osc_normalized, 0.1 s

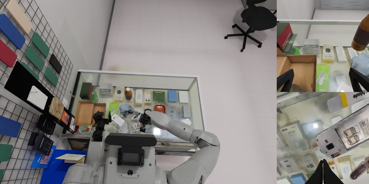R 417 -83 47, 0 1 -100, 28 96 1, 1. L 449 250 147, 93 0 -36, 1 -100 1, 89. Camera 57 -16 1336, 44 0 -90, 5 -100 2

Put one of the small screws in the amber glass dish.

[0.052, -0.066, -0.002, 0.000, 0.000, 0.000, 1.00, 0.000, 0.000, 0.000, 0.000, 0.000, 0.000, -0.98]
